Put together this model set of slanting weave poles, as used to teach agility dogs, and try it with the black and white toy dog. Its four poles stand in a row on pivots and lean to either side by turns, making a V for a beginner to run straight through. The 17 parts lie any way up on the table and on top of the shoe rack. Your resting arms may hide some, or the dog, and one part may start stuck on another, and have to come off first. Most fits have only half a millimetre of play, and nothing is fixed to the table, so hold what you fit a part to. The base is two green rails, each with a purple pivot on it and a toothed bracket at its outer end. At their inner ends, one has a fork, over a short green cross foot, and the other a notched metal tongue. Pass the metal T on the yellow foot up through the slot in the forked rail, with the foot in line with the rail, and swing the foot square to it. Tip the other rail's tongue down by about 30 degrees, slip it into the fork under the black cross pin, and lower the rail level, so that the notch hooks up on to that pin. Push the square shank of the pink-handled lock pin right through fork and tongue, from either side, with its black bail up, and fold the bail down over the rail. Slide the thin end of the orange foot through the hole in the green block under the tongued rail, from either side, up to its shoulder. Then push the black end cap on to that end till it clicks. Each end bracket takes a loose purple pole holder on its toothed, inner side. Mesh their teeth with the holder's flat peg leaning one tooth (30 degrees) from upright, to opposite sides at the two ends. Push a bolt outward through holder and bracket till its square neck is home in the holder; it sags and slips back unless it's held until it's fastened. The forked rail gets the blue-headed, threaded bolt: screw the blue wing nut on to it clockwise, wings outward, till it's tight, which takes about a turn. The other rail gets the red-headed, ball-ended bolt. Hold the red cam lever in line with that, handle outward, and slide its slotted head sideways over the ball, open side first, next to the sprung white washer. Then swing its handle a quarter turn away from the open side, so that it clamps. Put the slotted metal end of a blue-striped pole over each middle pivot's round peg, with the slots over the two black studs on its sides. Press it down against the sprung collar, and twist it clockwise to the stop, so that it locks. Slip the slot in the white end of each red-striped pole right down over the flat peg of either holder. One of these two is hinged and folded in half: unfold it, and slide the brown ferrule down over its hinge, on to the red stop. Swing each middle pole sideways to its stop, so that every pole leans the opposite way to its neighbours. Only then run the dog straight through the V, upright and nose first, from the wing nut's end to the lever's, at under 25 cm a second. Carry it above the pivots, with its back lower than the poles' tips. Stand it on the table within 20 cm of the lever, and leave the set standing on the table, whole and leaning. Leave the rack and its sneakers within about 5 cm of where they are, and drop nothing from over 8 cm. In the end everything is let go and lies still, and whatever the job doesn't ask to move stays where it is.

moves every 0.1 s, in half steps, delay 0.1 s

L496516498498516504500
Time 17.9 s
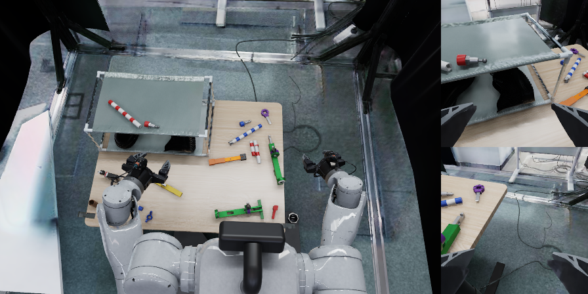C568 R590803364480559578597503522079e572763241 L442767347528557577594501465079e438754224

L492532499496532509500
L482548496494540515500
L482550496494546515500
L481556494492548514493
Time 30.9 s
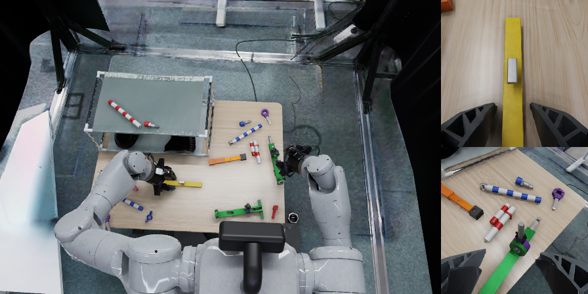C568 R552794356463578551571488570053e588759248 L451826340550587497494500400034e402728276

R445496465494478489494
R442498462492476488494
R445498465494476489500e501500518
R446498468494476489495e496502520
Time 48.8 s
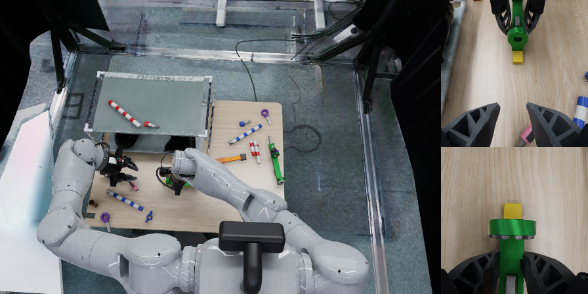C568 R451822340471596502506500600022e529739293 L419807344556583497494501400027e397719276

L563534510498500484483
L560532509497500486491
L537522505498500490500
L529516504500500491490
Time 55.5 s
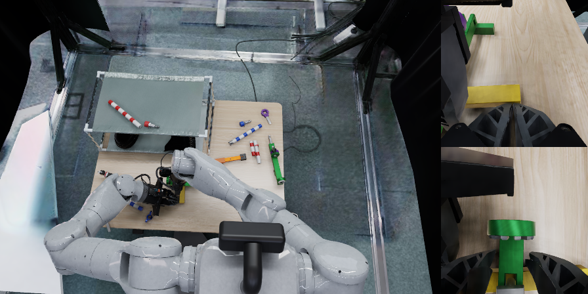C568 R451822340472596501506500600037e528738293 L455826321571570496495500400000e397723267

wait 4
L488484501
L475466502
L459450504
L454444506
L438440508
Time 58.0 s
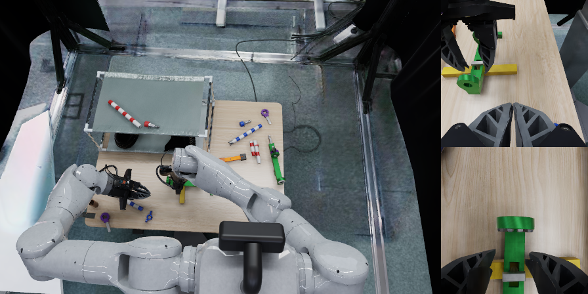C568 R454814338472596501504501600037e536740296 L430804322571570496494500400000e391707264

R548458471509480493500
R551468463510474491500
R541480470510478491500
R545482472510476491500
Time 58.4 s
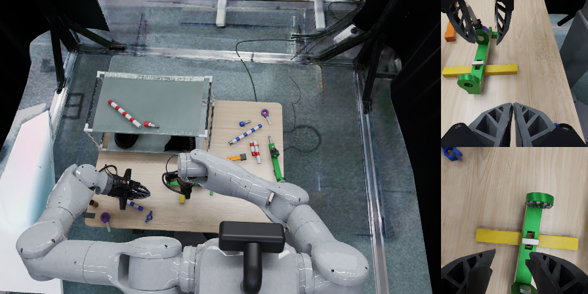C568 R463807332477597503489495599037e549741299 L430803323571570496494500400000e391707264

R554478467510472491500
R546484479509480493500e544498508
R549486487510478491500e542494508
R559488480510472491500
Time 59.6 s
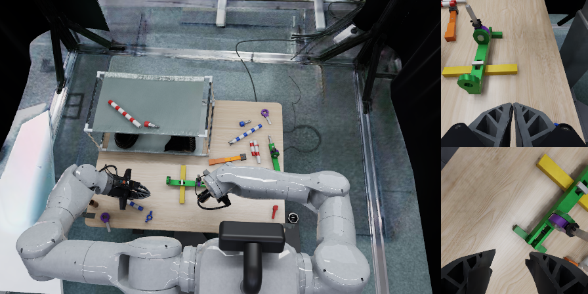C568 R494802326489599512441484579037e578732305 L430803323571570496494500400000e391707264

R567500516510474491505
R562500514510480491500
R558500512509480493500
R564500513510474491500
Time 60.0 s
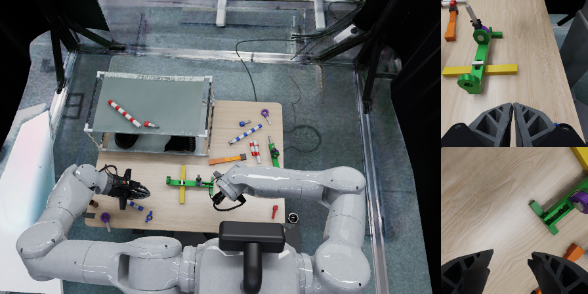C568 R505802328492598517427483566041e587725306 L430803323571570496494500400000e391707264

R560500513508482492500e542464499
R559498510508480492500e543462497
R567498516510474491500
R558500512509480493500
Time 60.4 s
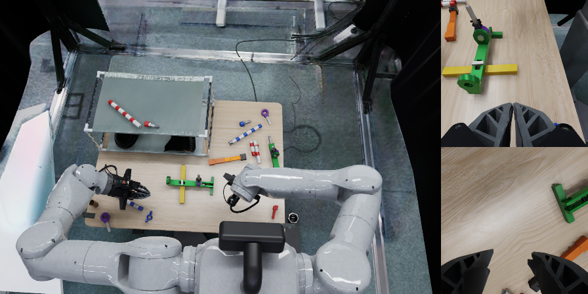C568 R518802330494597522416484552041e596719304 L430803323571570496494500400000e391707264

R556502516509480493500
R563504521510474491500
R555506520508482491500
R551508522508480492500
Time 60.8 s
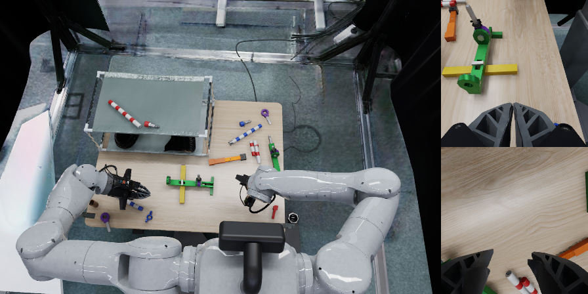C568 R530803334496596527408486537041e604714300 L430803323571570496494500400000e391707264

R554510530510472491500
R550510526508482492500
R545512533508482492500
R548516545510476491500
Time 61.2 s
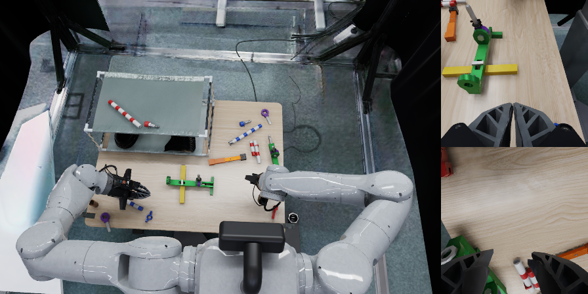C568 R537805339495595532403488519041e609711297 L430803323571570496494500400000e391707264

R545514537508484492500
R543516536508482492500
R539518541508478492500
R543518541508482491500
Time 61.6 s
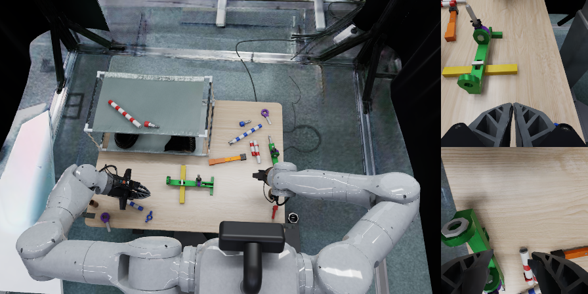C568 R546808347495593537400493503041e612709296 L430803323571570496494500400000e391707264

R526508525504490495500
R521508518503492497500
R519508521503492497500
R523510521504492495500
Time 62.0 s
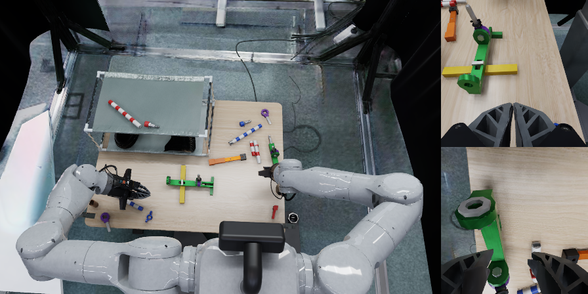C568 R550810351494592539400496494041e613708295 L430803323571570496494500400000e391707264

R518506519503492497500e505506493
R516506514503494497500e505506493
R512506512503496499500
R510508511501496498500
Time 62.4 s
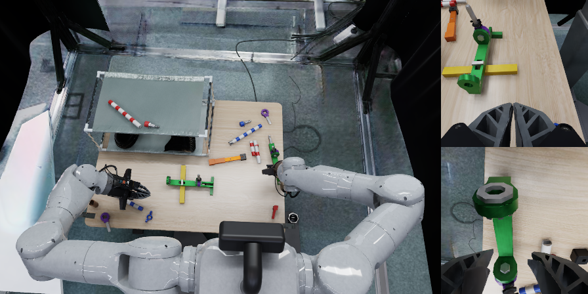C568 R552811354494591541401498489041e613708294 L430803323571570496494500400000e391707264

R513508510501496498500
R510506511503494499500
R508502508
R507502505
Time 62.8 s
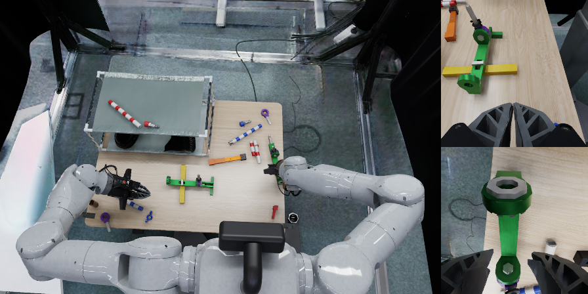C568 R554812356493591542401499486041e613708294 L430803323571570496494500400000e391707264

hold
hold
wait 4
R499520508
R500534515501502498500
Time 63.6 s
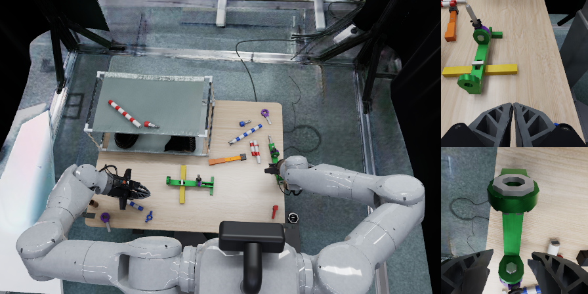C568 R554813357493590542401499486041e612709295 L430803323571570496494500400000e391707264

R501538513
R500532511
R500526509
R499522506
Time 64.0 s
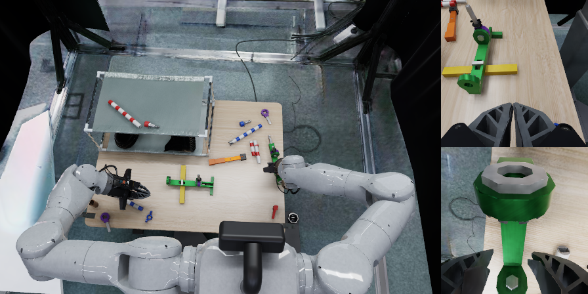C568 R555819360495590542401500487041e609712297 L430803323571570496494500400000e391707264

R498518505
R498516504
R500516504
R500516504
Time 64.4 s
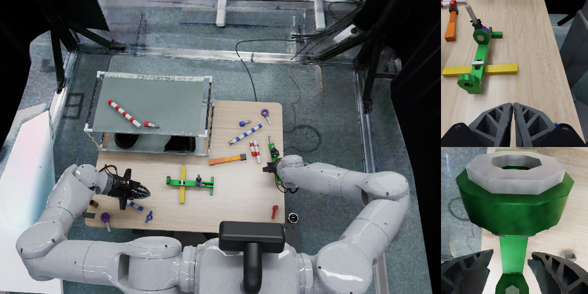C568 R554822361495590542401500487041e608713298 L430803323571570496494500400000e391707264

R499514506
R499508502
R498504499
hold
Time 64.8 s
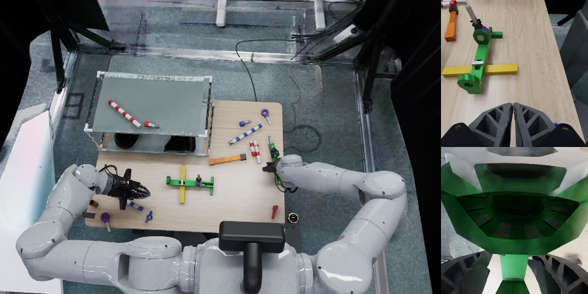C568 R554824362495590542401500487041e606714299 L430803323571570496494500400000e391707264

hold
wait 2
R500500500502502501468
R500500500502502501468
R501500498500500500480
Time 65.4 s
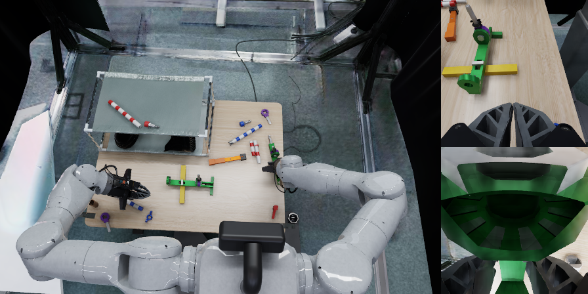C568 R554824362495590543401500487022e607714298 L430803323571570496494500400000e391707264

R501500498498500499488
R501500498500500500488
R501500498500500500488
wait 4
R501484498
R500466500
R497448503500496500490
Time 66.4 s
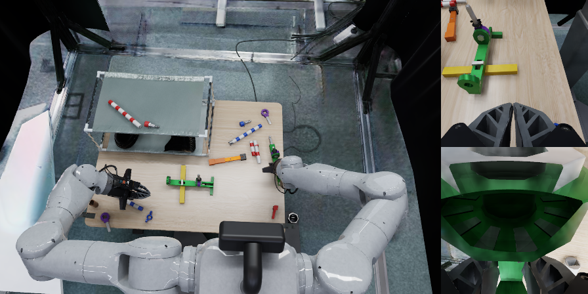C568 R555822360495591542401501487022e608713298 L430803323571570496494500400000e391707264

R493440506500494500490
R478444495496478494490
R463452486491464490490
R449462476489452486490
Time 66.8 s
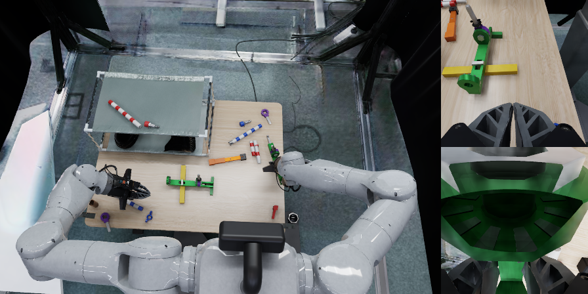C568 R551813358493593536404504473022e609707299 L430803323571570496494500400000e390707264

R443468471487444485490
R442470468487442485490e475478526
R444470469487442485490e469476530
R444472469487446485490
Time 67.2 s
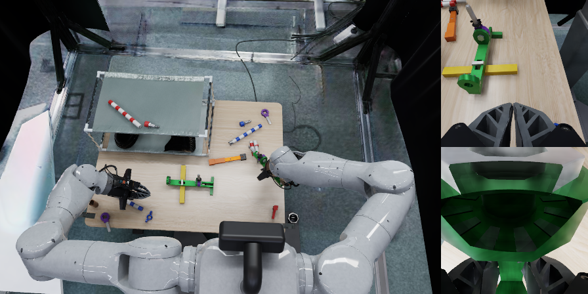C568 R541809349492597522424508436022e604702304 L430803323571570496494500400000e390707264

R448474473489450486490
R452476475489452486490
R456478476489454486490e437448540
R459478480490458487490e428438540
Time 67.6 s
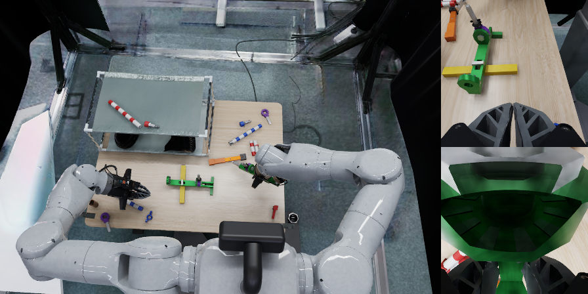C568 R530805341495599509451505413022e595696310 L430803323571570496494500400000e390707264

R465476485493458486490
R467478486492460488490
R466482483491462490490
R471484485493468491490e418442519
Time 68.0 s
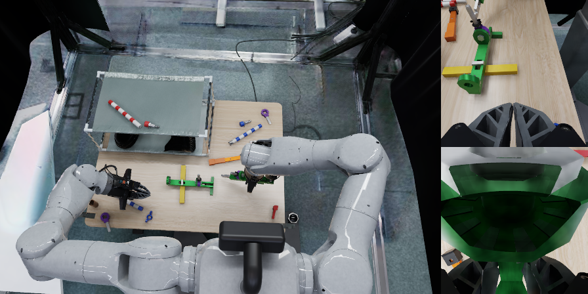C568 R523802336501600501479501402022e582687316 L430803323571570496494500400000e390707264

R474484489495472491490e414438513
R492486503500484491490
R498492510502496496490
R501498507
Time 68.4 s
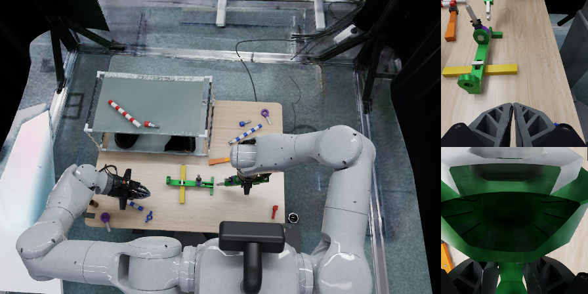C568 R520800334506600499491499400022e572680318 L430803323571570496494500400000e390707264

R500498504
R498498504
R498496504
R498496504
R498496504
R498498504
R498498504
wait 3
R495500502
R488504501
R488504501503500499490e467486501
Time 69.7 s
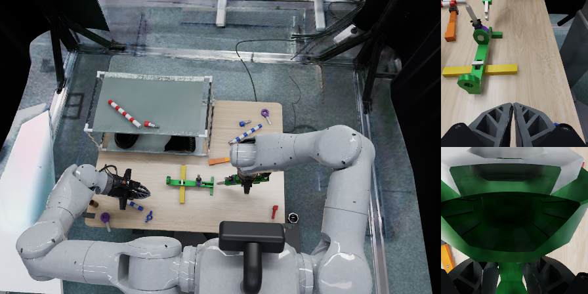C568 R520800335506600499491499400022e570680318 L430803323571570496494500400000e390707264

R487506499e461482500
R491506505
R491506505
R495504502
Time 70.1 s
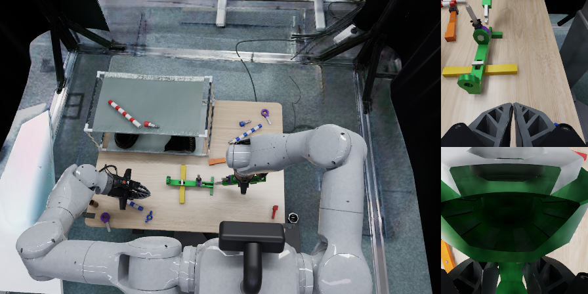C568 R517801336506600500491501400022e565678318 L430803323571570496494500400000e390707264

Re486490498
Re487490499
R504498502
hold
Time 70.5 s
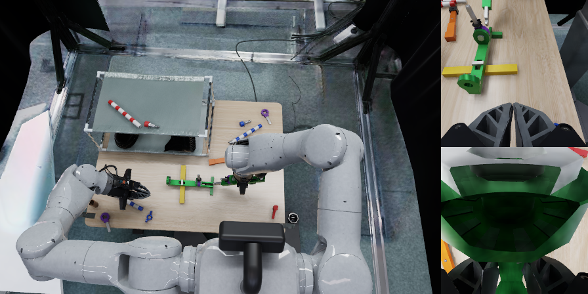C568 R517802335506600500491500400022e563677318 L430803323571570496494500400000e390707264

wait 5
R502500501500498500490
hold
hold
Re486492498
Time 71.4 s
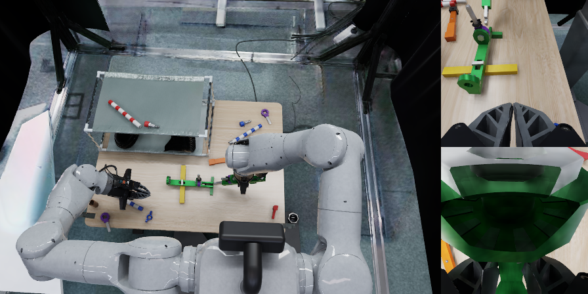C568 R517802335506600500491501400022e563677318 L430803323571570496494500400000e390707264

Re486492498
hold
hold
hold
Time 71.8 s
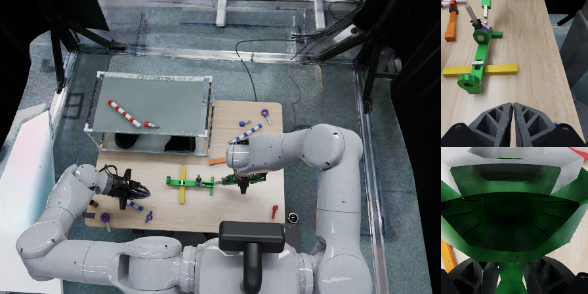C568 R517802335506600500492500400022e561676318 L430803323571570496494500400000e390707264

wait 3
R496504498
R494506499501500498490
R491508500
R489508500e472498499
R487508499e470496498
R491506505501498498490
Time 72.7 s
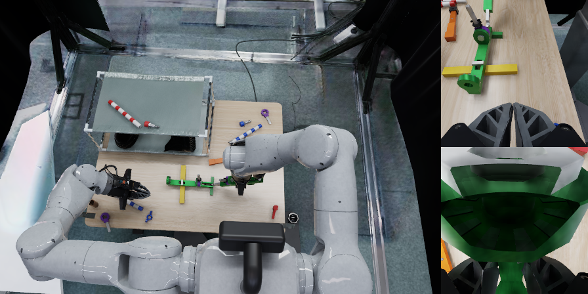C568 R515803334507600500492500400022e558677318 L430803323571570496494500400000e390707264

R491508507
R488510503
R487512501
R487512501e474508500
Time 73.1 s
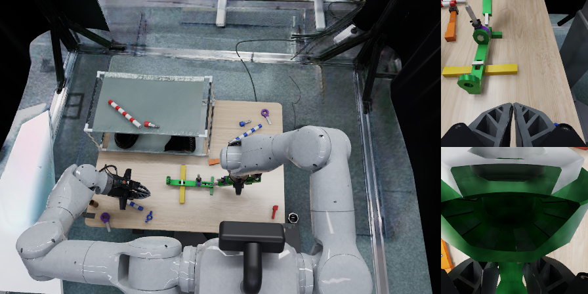C568 R513805335507600500492501400022e554677318 L430803323571570496494500400000e390707264

R485510500e475506498
R490510502
R489508504
R489510500
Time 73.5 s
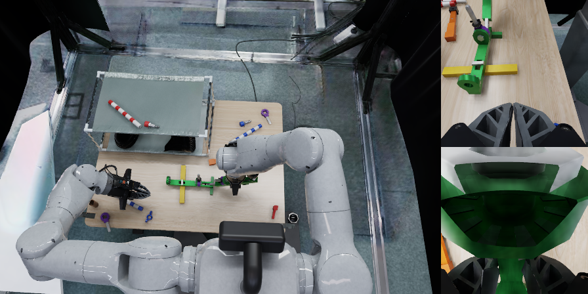C568 R510806336507600500492501400022e551679318 L430803323571570496494500400000e390707264

R489510500
R489510500
R494506499
hold
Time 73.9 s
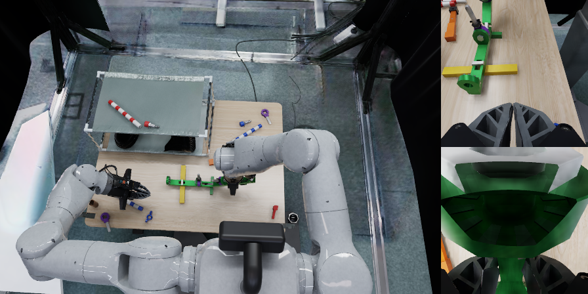C568 R508808336507600500492501400022e550680318 L430803323571570496494500400000e390707264

hold
hold
R500504500500498504490
R499508502500498509490
R504510502500498515490
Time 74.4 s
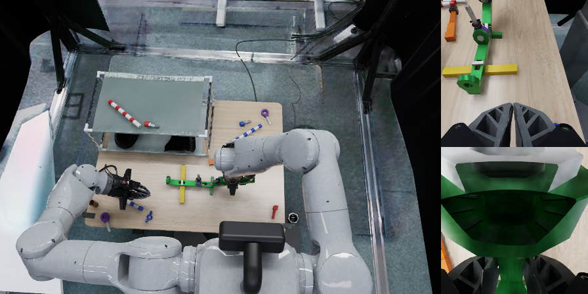C568 R508808336504600500493501400022e552681318 L430803323571570496494500400000e390707264

R508512501501500518490
R512516499501502518490
R512518499501500518490
R510520498501500518490
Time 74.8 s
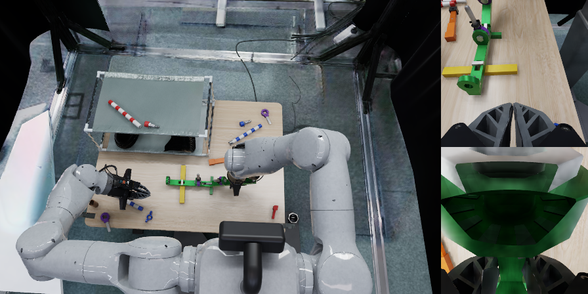C568 R509811336491600501494501400022e558682319 L430803323571570496494500400000e390707264

R510520498501500518490
R510522498500500520490
R510522498498502519490
R509522495499502517490
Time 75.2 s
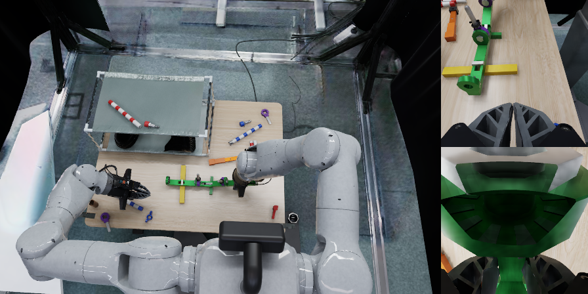C568 R510815336477597502493500400022e566686319 L430803323571570496494500400000e390707264

R508522497501500518490
R507522499500500520490
R507522499501502518490
R504516500500502511490
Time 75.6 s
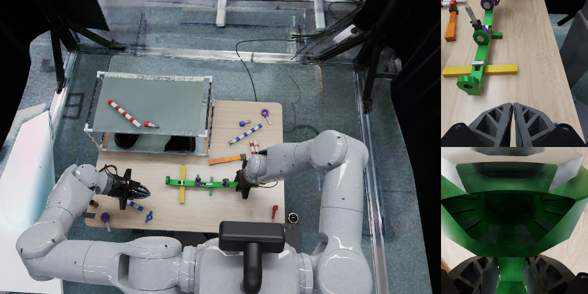C568 R510819336464593502493500400022e571690319 L430803323571570496494500400000e390707264

R504514500500500509490
R502514501501500512490
R505514498500500511490
R504514500500500511490
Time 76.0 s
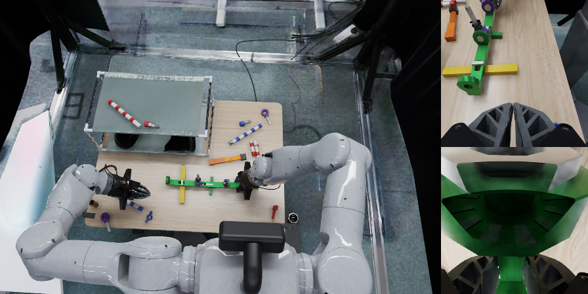C568 R510821336457590503493500400022e574694318 L430803323571570496494500400000e390707264

R503516499501500512490
R503512499500502509490
R505508498
R504504500
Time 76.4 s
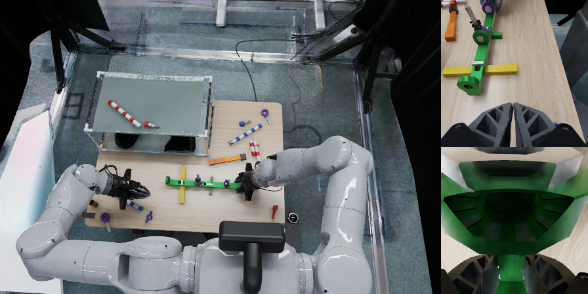C568 R510823336452588503493500400022e576697318 L430803323571570496494500400000e390707264

R504502500
R504502500
R504502500
R504502500
R504502500
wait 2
L497502503495484502500
L493504506490468502500
L489508500487460505500
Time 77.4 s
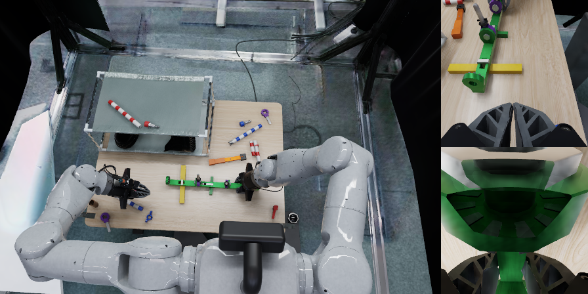C568 R510823336452588503493500400022e576697318 L429803324570571503507498400000e390704263

L489510500486456507500
L490510498484452506514
L491510496484450506507
L489512495484448506506
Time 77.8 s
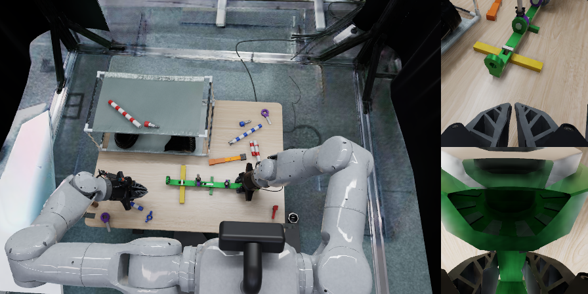C568 R510823336452588503493500400022e577697318 L426805327563575521542490410009e389697260

L490510498482446505500
L488512497482446505507
L489510500484444506506
L490510498482444507508
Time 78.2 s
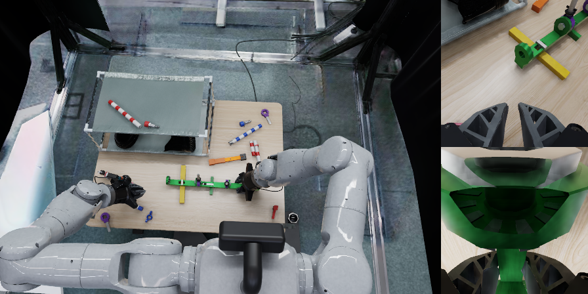C568 R510823336452588503493500400022e577697318 L423807329547581536576484437013e389690258

L493510497482446507505
L493508501484446506508
L492508503484444506506
L492508503484444506509
